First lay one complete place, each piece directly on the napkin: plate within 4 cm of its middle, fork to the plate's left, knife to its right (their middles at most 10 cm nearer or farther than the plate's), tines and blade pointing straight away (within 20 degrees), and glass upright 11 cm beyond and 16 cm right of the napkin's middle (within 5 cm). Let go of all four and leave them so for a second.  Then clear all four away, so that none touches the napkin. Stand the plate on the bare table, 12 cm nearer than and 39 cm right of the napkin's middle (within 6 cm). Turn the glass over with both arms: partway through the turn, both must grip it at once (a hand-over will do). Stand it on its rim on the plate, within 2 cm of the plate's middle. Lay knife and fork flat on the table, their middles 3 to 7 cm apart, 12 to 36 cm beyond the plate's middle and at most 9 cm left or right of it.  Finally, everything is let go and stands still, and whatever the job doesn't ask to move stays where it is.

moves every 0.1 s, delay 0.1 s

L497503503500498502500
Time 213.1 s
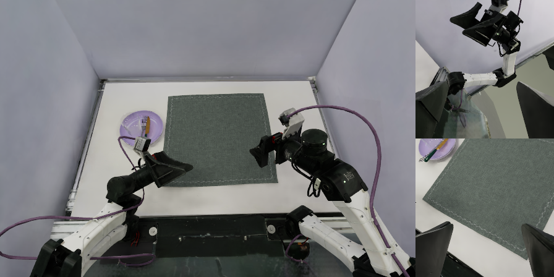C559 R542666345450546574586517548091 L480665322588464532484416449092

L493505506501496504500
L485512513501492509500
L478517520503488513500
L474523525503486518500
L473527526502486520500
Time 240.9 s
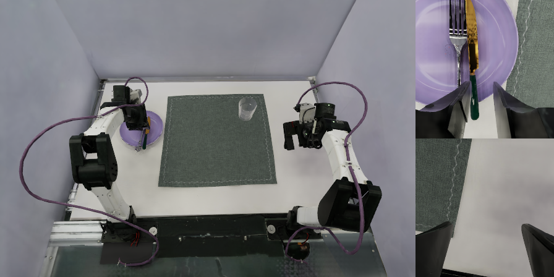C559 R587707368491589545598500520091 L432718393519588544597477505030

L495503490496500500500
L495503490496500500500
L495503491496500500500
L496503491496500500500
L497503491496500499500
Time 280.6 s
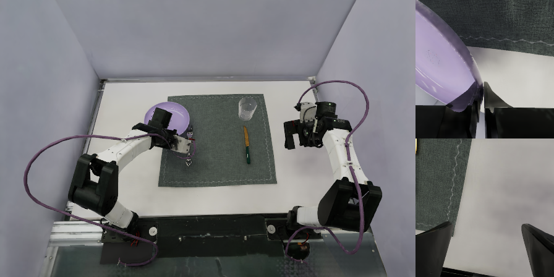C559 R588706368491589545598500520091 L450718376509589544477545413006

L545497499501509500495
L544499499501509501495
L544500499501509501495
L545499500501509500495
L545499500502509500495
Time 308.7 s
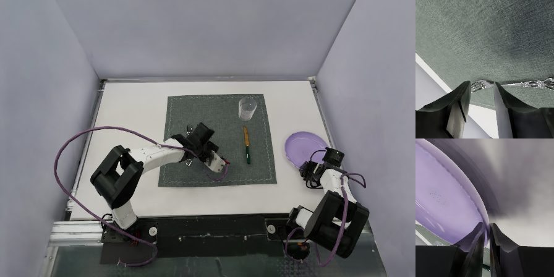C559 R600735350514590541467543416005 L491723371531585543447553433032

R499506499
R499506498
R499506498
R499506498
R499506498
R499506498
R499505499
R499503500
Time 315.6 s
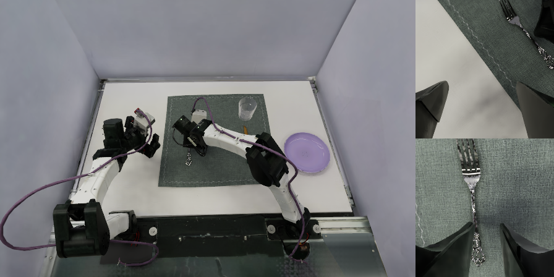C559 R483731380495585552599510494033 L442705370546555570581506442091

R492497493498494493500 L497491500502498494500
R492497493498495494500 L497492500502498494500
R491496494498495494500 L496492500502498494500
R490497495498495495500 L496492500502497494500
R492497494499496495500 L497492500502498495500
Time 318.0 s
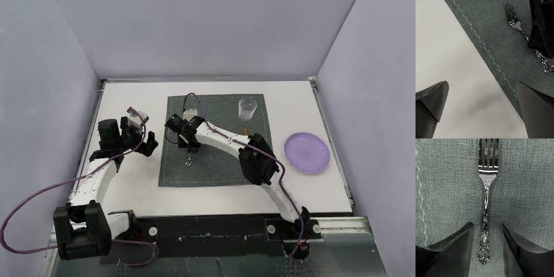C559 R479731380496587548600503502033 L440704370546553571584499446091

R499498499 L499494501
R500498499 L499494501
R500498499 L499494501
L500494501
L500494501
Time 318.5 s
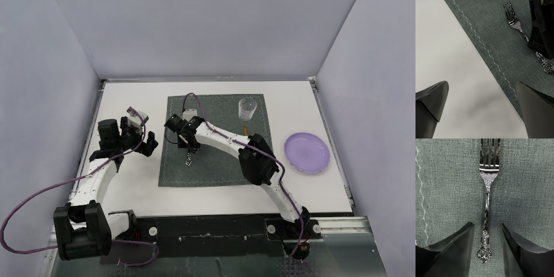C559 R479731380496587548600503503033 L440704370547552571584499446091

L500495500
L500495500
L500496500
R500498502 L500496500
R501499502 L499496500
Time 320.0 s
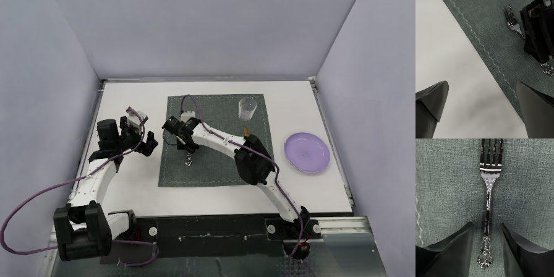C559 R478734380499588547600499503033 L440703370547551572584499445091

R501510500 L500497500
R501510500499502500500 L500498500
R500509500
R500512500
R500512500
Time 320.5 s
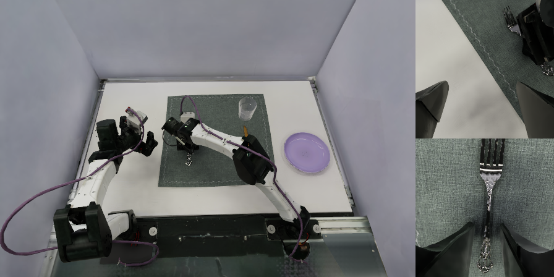C559 R478737379501589546600498503033 L440703370548550572584500445091

R500512501
R499510501
R500512500
R502514499
R503514499
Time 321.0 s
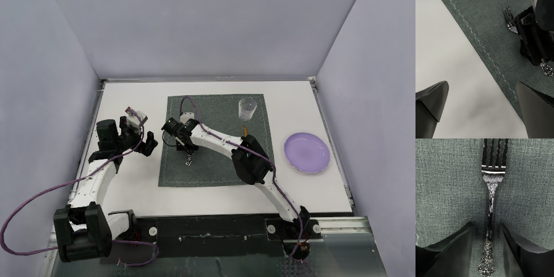C559 R477738380500588547600499503033 L440703370548550572584499445091

R503513498
R504513498
R504513498
R504513498
R504512497
R504512497
R505512497
R505512498
R504512497
R504512497
R504512497
R504512497
R504512497
R500500500500500500500
R500500500
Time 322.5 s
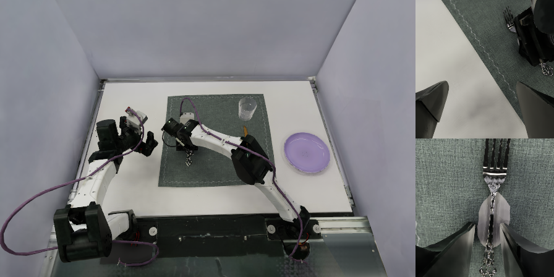C559 R477738380500588548600499502033 L440703370548550572584499445091

R500499500
R500498500
hold
R500498500500500500468
R500498499500500500468
R501498499499500500480
R502499499499500499495
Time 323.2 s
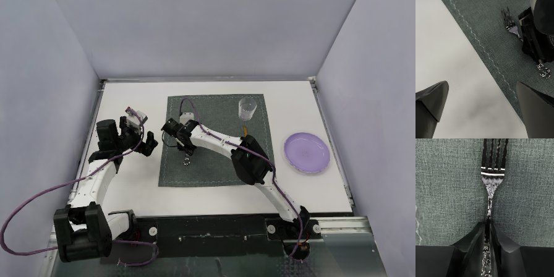C559 R476738381499588548600500502006 L440703370548550572584499445091

R502499499499500499495
R502499499499500499495
R502493499
R502487499
R504471500
R505456502
R515445508
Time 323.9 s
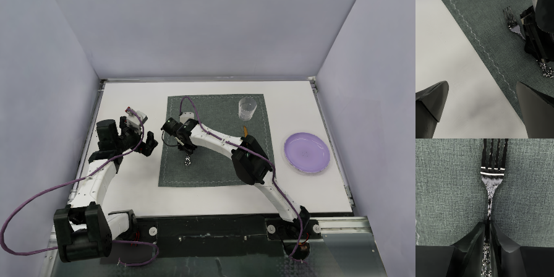C559 R477736380501588547600498502006 L440703370548550572584499445091

R528442511
R539446513
R546444518
R548448519501499503495
R535462511500498503495
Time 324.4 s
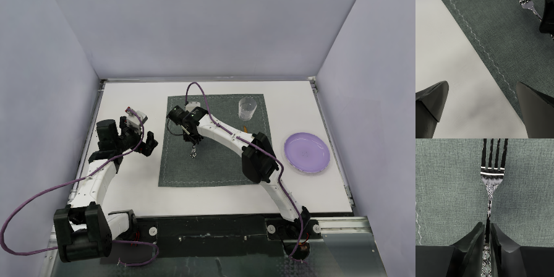C559 R486722384502588547600497501006 L440703370548550572584499445091

R531469509500497502495
R531471507499497502495
R537468510499497502495
R531468510500498503495
R535467512501498504495
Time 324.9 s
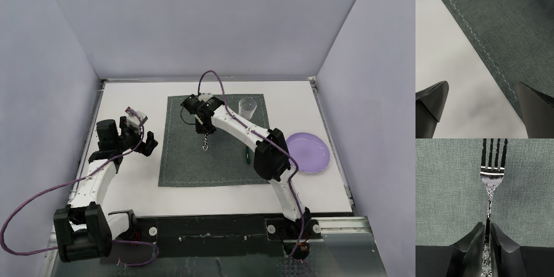C559 R498715389503589546600496501006 L440703370548550572584499445091

R536470510501497503495
R540472510500497503495
R544474515501497504495
R546476517502497504495
R546480516502497504495
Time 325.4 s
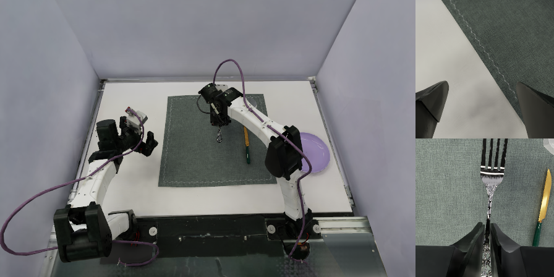C559 R516710394504590544600495499006 L440703370548550572584499445091

R528481512503496504495
R527483513504496505495
R528484514504495505495
R537485516504496505495
R530482515505497505495
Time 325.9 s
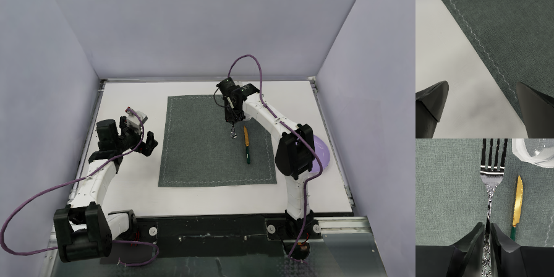C559 R529710398504591542600495500006 L440703370548550572584499445091

R532481516505497505495
R530482515505496505495
R535483517505495505495
R529484514505496504495
R532483515505497504495
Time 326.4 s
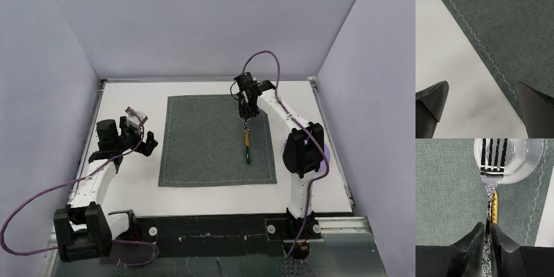C559 R543711404504591542600496499006 L440703370548550572584499445091

R531483515505496504495
R536483517505496504495
R529483514505496504495
R531485516506497504495
R530486518506496504495
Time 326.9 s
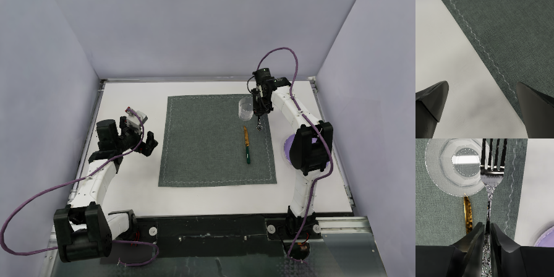C559 R555711407504591541600496499006 L440703370548550572584499445091

R536488521506496504495
R541494523506496504495
R542500525506496503495
R538504526506495503495
R535508526506495503495
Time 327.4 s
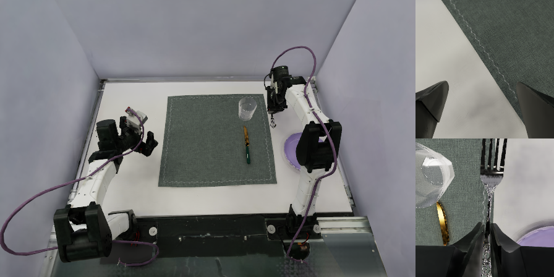C559 R571713411504591541600497498006 L440703370548550572584499445091

R535510527506495503495
R536509528507495503495
R525502524508496503495
R525500525508496503495
R526500526509496503495
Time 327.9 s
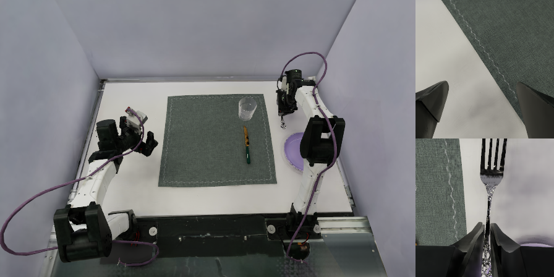C559 R585722416503592539600497499006 L440703370548550572584499445091

R532505528509495503495
R528503524508496502495
R526504522507497502495
R520502522508496502495
R518501524509496502495
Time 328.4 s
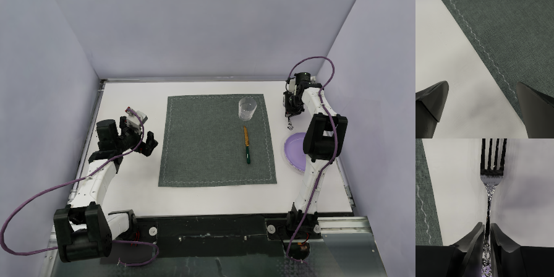C559 R594730419502592539600498499006 L440703370548550572584499445091

R517501521509496502495
R515500519508497502495
R510498518509497502495
R506497517508497502495
R504498515508497502495
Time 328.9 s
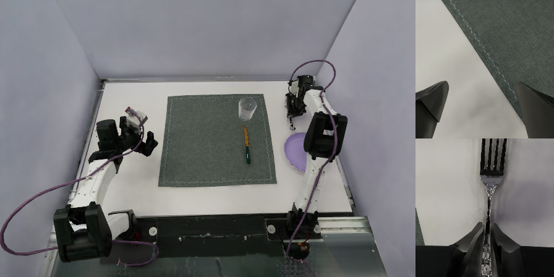C559 R598735422502592540600498500006 L440703370548550572584499445091

R504500512507498503495
R504501510506498503495
R504503508505498503495
R503507505504498503495
R503506504503498503495
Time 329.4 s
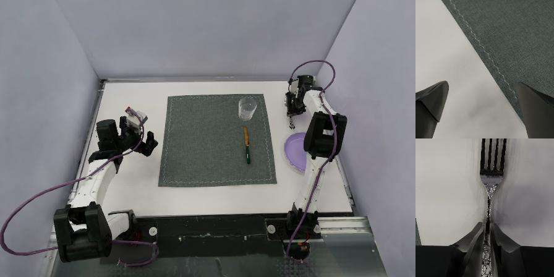C559 R599736424502590543600497501006 L440703370548550572584499445091

R503504504503498503495
R503500505504498503495
R503498505504498503495
R503497505504498503495
R503497504504498503495
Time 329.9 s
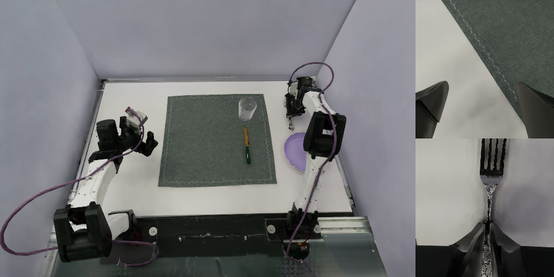C559 R599738424502590543600498501006 L440703370548550572584499445091

R503497504504498503495
R503497504504498503495
R503497504504498502495
R503497504503498502495
R502496503503498502495
R502496502502498502495
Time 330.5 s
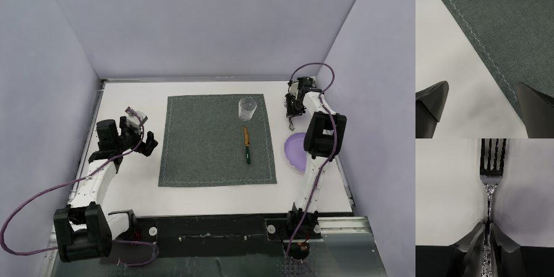C559 R599738424501590544600498501006 L440703370548550572584499445091

R501496503502498502495
R501496503502499502495
R501496502502499502495
R502496503502499502495
R501496502502499502495
R502496502502499502495
R502496502502499502495
R501496502502499502495
R501496502502499502495
R501496502502499502495
R501496503502499502495
R501496503502499502495
R502496503
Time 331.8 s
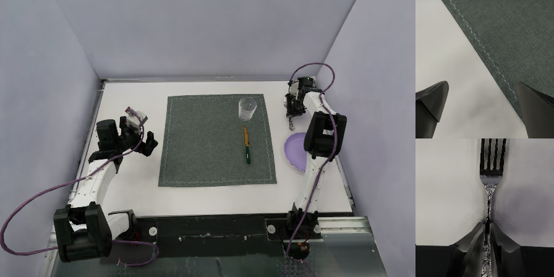C559 R599738424500590544600499502006 L440703370548550572584499445091

R501496502
R501496503
R501496502
R501496503502499501525
R501496503502499501525
R501496502502499501522
R501496502
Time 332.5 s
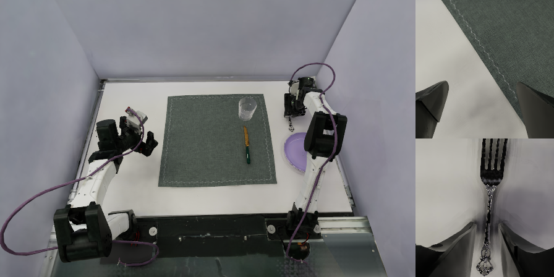C559 R599738424500590544600499502030 L440703370548550572584499445091

R501496502
R501496502
R501496502
R502489502
R501481502
R497467498
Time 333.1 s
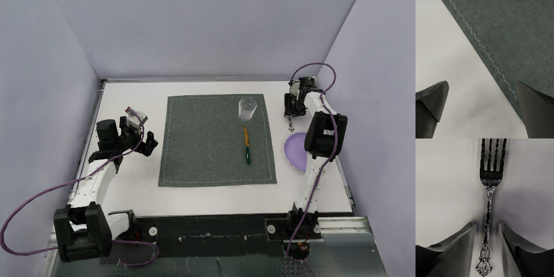C559 R599738425499590544600500502030 L440703370548550572584499445091

R492453495
R481451488503500500500
R471452482505500500500
R469460480506500500500
R462476477504500500500
